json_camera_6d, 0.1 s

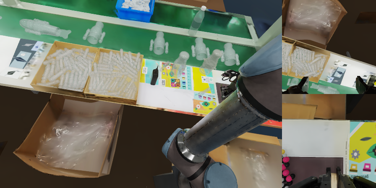R 479 20 884, -10 48 87, -99 -14 -4, 13. L -456 -50 356, -21 0 98, -97 15 -21, 88. Camera 757, 11 -48 -87
{"right": {"position": [0.479, 0.020, 0.884], "rotation": [-0.103, 0.863, -0.494, -0.989, -0.141, -0.039], "gripper": 0.013}, "left": {"position": [-0.456, -0.050, 0.356], "rotation": [0.150, 0.988, 0.031, -0.966, 0.153, -0.206], "gripper": 0.088}}

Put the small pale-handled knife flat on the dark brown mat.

{"right": {"position": [0.479, 0.024, 0.892], "rotation": [-0.105, 0.863, -0.493, -0.989, -0.141, -0.037], "gripper": 0.028}, "left": {"position": [-0.456, -0.050, 0.356], "rotation": [0.150, 0.988, 0.032, -0.966, 0.153, -0.206], "gripper": 0.088}}
